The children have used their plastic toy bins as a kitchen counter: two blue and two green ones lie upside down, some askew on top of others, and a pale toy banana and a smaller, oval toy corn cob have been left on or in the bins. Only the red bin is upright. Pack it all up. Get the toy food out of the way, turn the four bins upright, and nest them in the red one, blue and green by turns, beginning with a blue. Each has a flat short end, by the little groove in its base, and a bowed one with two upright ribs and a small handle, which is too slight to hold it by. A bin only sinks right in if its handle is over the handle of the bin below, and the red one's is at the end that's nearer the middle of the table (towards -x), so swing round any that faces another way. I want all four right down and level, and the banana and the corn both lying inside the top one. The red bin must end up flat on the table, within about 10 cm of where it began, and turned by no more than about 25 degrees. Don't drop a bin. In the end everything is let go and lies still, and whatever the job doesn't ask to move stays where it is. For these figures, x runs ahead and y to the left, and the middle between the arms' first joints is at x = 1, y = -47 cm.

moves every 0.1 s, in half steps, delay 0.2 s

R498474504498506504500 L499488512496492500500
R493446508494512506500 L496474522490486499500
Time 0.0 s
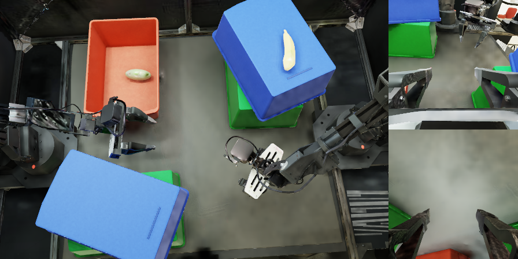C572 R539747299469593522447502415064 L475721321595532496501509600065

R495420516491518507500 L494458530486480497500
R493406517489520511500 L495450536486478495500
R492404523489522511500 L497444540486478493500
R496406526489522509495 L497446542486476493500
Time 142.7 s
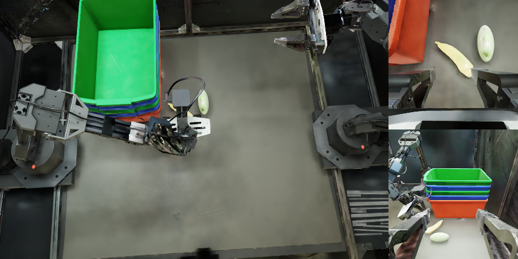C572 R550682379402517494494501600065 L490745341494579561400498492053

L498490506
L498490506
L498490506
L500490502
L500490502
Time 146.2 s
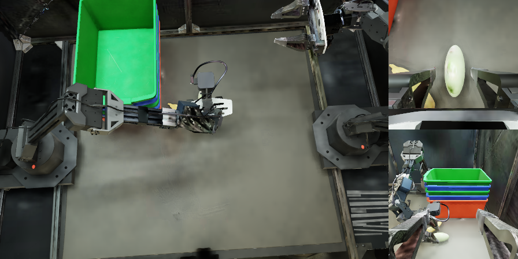C572 R550682379402517494494501600065 L506755359492578562401499489053

L495518508
L495514508
L497512508
L496512506
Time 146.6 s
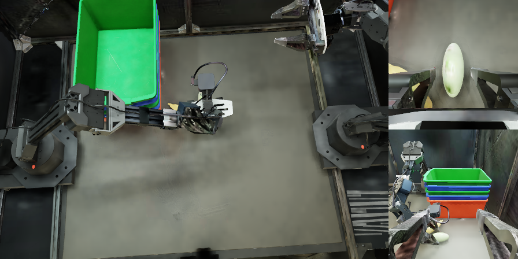C572 R550682379402517494494501600065 L507757359492578562401499489053

L496512506500500502460
L498508506500498502460
L498506504500498502461
L498504502500500500471
L500504500500500500471
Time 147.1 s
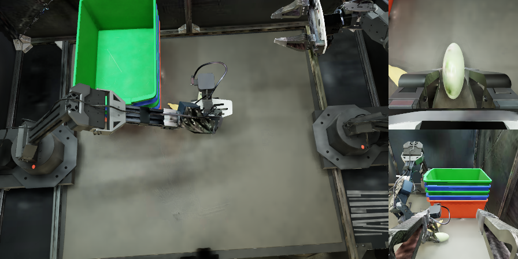C572 R550682379402517494494501600065 L507758360492578562401499489030

L498504500500500500471
L498504500
L498504500
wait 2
L498504500
hold
L492468505506500498490
L487436511512500497490
L480398527527500492490
L481364537539500485490
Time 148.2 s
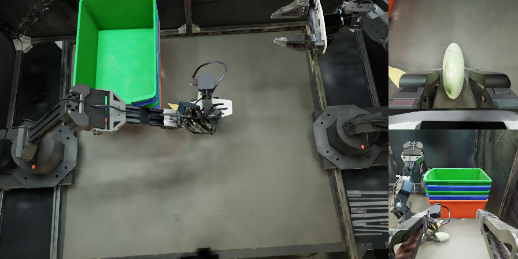C572 R550682379402517494494501600065 L505757361491576564401498488029

L487352541539496485490
L493346542535492487490
L495346540523488488490
L499340540513484485490
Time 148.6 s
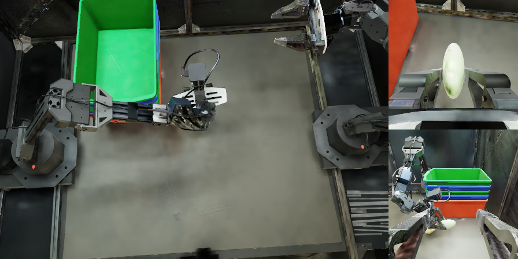C572 R550682379402517494494501600065 L501740369492563577401505486029

L487340545501482484490
L472342546491480483490
L451352544485480481490
L435358541482482479490
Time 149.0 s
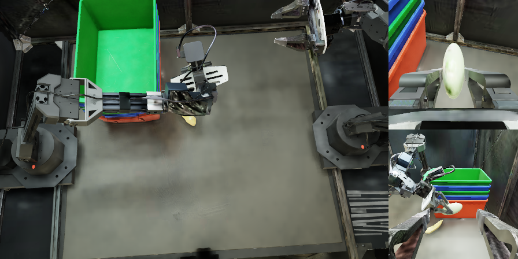C572 R550682379402517494494501600065 L499716377486560579404510476029

L425364538482486477490
L421368536484490477490
L422394528487492481490
L424418520491492483490
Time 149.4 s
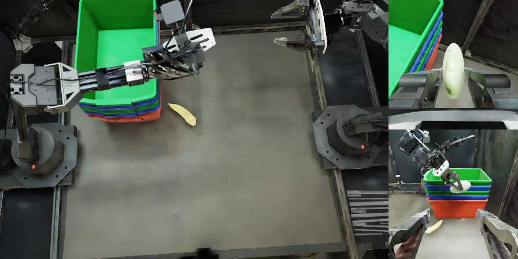C572 R550682379402517494494501600065 L486697384485570569408515465029

L427438515493494487490
L447460506494498494490
L443474506492496495490
L431484505490492497490
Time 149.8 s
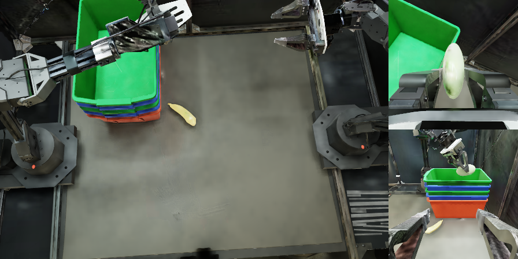C572 R550682379402517494494501600065 L474687388487575565411520459029

L417486510488488497490
L437488507492492497490
L441504506490490503490
L437518505485488507490
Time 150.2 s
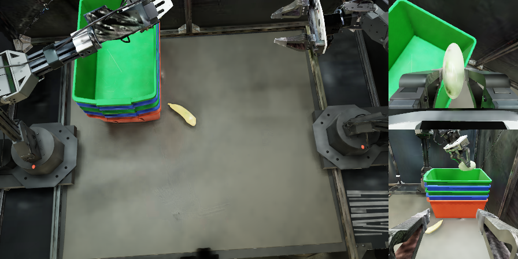C572 R550682379402517494494501600065 L462686390483579559414518452029

L427524509483486509490
L445514508488490505490
L453526510491488507490
L455538513495486512490
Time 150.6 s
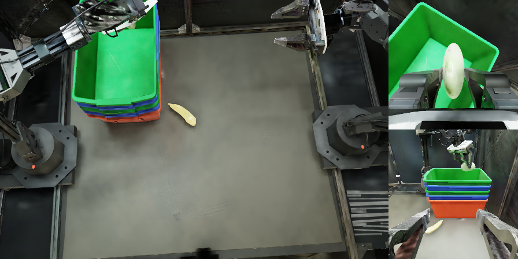C572 R550682379402517494494501600065 L453690392476583551417510444029

L450550518495484516490
L463538517497486512490
L469546518501490512490
L469556518505490512490
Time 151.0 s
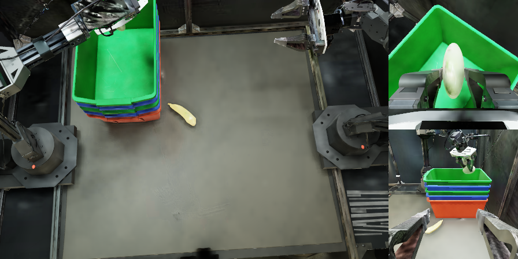C572 R550682379402517494494501600065 L445697394466583545422503437029

L466566520507490515490
L477574512503494510490
L490580505502498506490
L498574502
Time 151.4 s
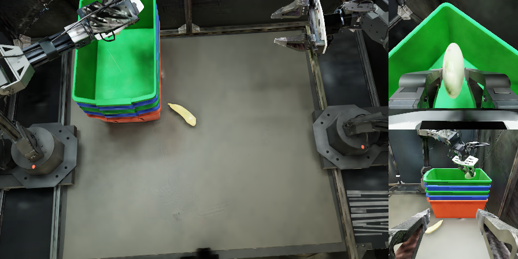C572 R550682379402517494494501600065 L438708397457579544427499431029

L502574500
L502578502
L502560502
L500546502
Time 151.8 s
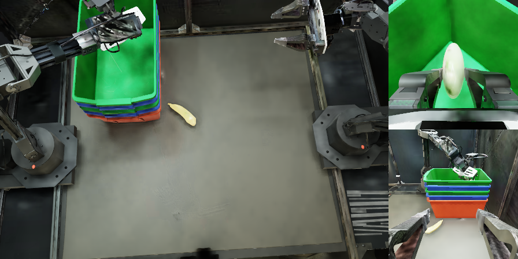C572 R550682379402517494494501600065 L438720397456578544428499431029

L500538500
L500528498500500502514
L500518500
L500508500500502500518
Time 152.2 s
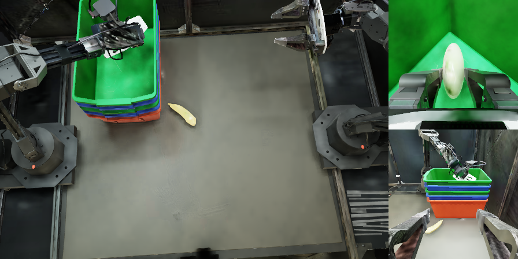C572 R550682379402517494494501600065 L438729397456578544428499431030

L500504500500502500508
hold
hold
hold
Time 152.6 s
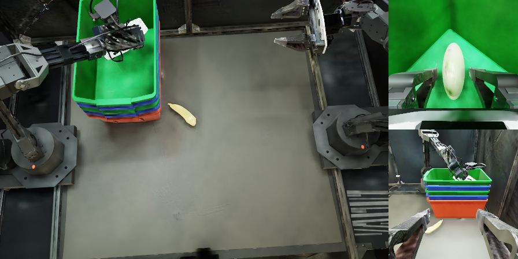C572 R550682379402517494494501600065 L438731397457578544427499431048

hold
L502478500
L502460500
L504420502
L506390502
L517370493
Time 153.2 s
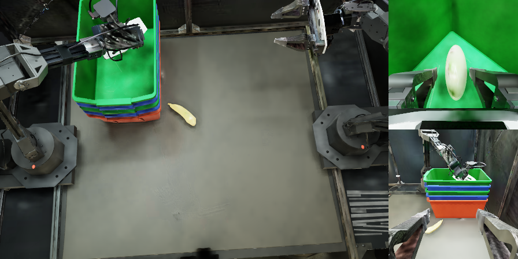C572 R550682379402517494494501600065 L437728397455578543427496431048

L527366482504502496500
L543394465504504494500
L558424448506508494500
L565442443506510494500
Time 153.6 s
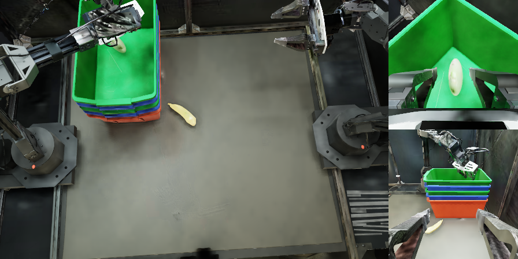C572 R550682379402517494494501600065 L438709396454578544428497431048

L547458457504508494500
L547464455506508494500
L550466450506508494500
L559464438508512497500
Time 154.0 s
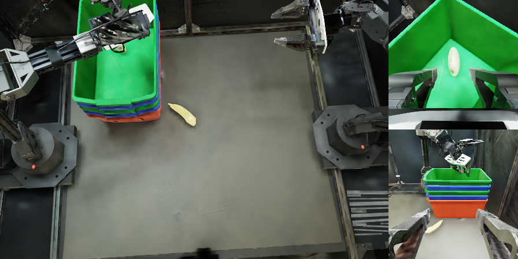C572 R550682379402517494494501600065 L447701387457577547425498434048

L550470450506510496500
L546472451506510496500
L548472447506510496500
L557472436508512499500
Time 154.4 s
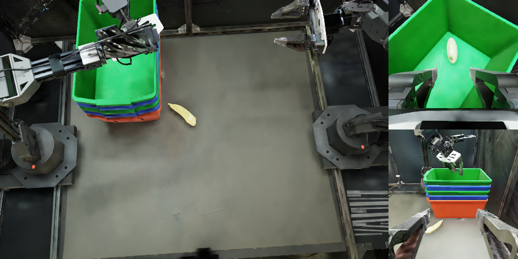C572 R550682379402517494494501600065 L454697378460576552422501438048

L548478447506510498500
L548480447506510496500
L548478445506508496500
L555474432508510495500
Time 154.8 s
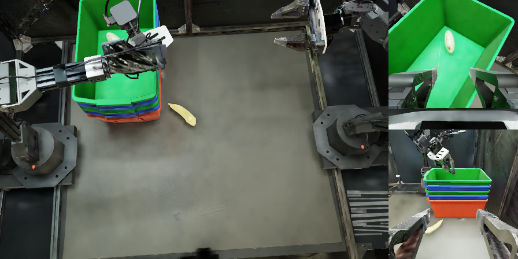C572 R550682379402517494494501600065 L461694369463574556419503442048

L544480445506510496500
L544482445504510496500
L549482441504508494500
L553480430507510492500
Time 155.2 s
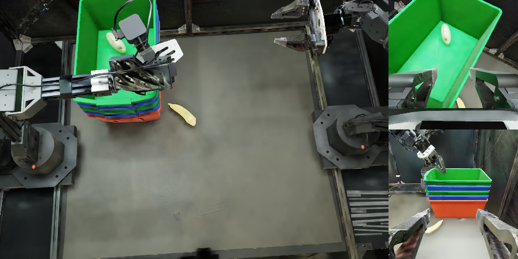C572 R550682379402517494494501600065 L467691361467573560416506446048

L545484441506508494500
L545490441506510494505
L549494439506510494505
L556498428506512494500
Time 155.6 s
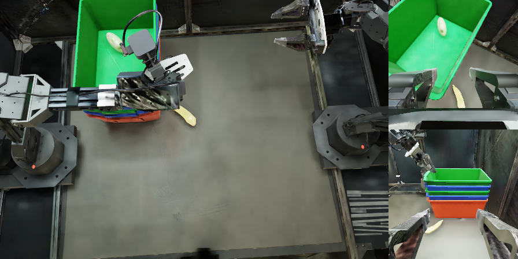C572 R550682379402517494494501600065 L474689352471571564414510450049

L543496441504510496500
L542512449506510496500
L546526451508510497500
L554538446510510499500
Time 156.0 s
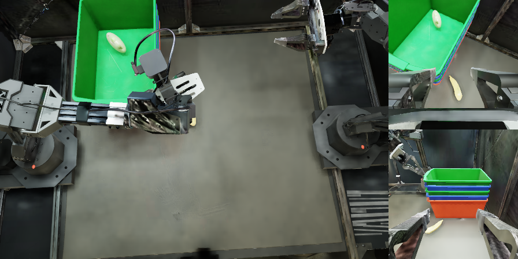C572 R550682379402517494494501600065 L481690342475569568412512455053

L544526453506510498500
L536536469502506498500
L535550483
L539568487500504498500
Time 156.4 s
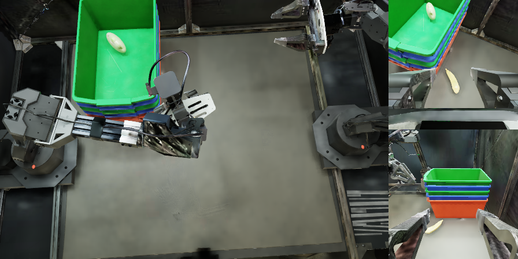C572 R550682379402517494494501600065 L488696335477566572410514459053

L529550488
L518556499498500500500
L514564507496496500500
L513578517494494500500
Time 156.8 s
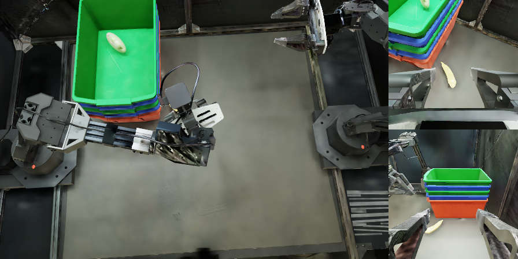C572 R550682379402517494494501600065 L494707334479566572410515460053

L509556517494494500500
L502556522492492499500
L500564524492490499500
L498576528490488499500
